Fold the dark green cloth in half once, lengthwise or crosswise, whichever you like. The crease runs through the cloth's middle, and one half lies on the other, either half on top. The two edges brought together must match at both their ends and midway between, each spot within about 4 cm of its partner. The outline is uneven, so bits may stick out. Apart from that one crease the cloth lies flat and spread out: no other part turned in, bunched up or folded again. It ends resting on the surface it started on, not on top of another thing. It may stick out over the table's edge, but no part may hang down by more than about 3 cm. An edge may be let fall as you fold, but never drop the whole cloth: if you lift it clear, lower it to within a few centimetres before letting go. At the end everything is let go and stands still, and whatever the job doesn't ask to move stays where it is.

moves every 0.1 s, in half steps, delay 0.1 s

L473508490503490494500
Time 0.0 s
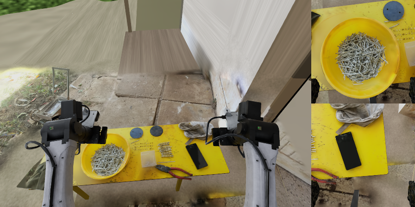C545 R571646337504587550600497497094 L427646342496588547600506497094

L447516477506480489500
L439518474508476487500
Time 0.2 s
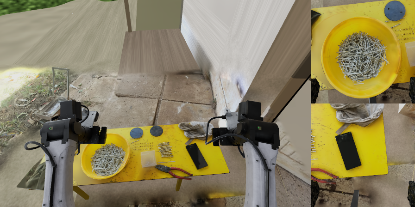C545 R571646337504587550600497497094 L425647341495588546600505501094

L442510472516478486500
L447504475521480485500
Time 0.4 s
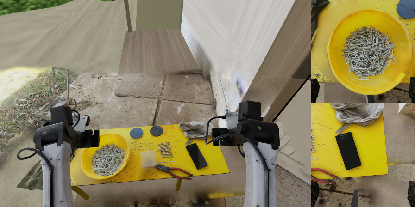C545 R571646337504587550600497497094 L418650337493589545599502511094

L451504480521482485500
L450506484521484485500
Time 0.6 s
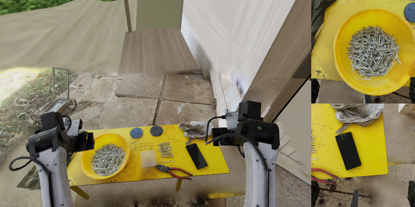C545 R571646337504587550600497497094 L413652334492588547598499520094

L448510485521484485500
L452508484521484485500
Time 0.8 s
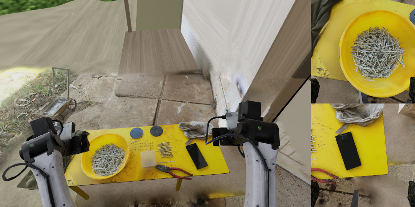C545 R571646337504587550600497497094 L407654332491587548596494527094

L450508484521484485500
L448508485522482487500
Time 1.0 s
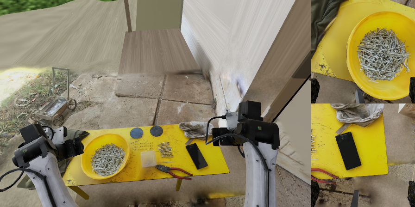C545 R571646337504587550600497497094 L402656329491586550593490535094

L452508486520484487500
L449514488520484487500
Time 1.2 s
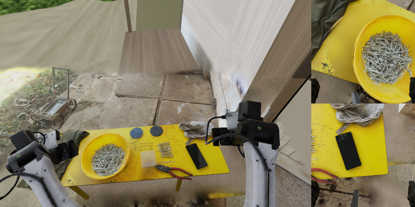C545 R571646337504587550600497497094 L397658327490585551590485542094

L445516489522482487500
L447520491518484487500
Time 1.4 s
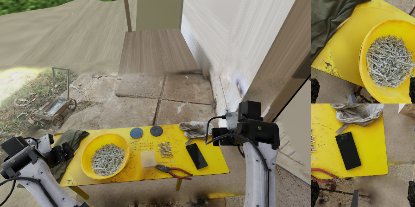C545 R571646337504587550600497497094 L392659325488584554586482548094

L443524491519482485500
L438526492521480485500
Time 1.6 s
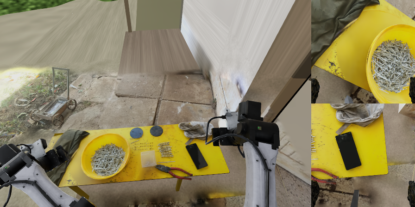C545 R571646337504587550600497497094 L387662323487583555582477553094

L443524491519480485500
L443526491521478485500
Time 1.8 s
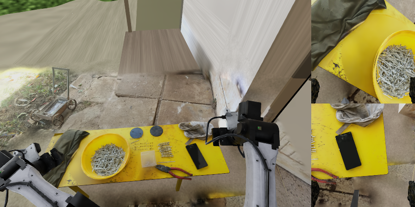C545 R571646337504587550600497497094 L382665321486582556577473558094

L438528492521476485500
L443528491521476485500
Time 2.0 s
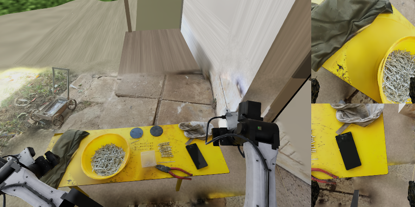C545 R571646337504587550600497497094 L377668319485581557572470562094

L440532492521476483500
L438534492521474483500
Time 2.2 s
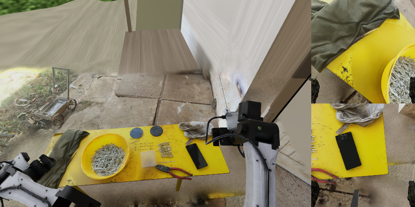C545 R571646337504587550600497497094 L373671317483580558566466567094

L442532493519476485500
L442538493519474485500
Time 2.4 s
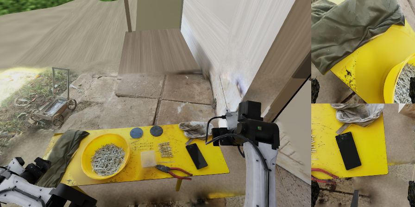C545 R571646337504587550600497497094 L368675315482579559560461570094

L440540492521472483500
L444540493521472485500
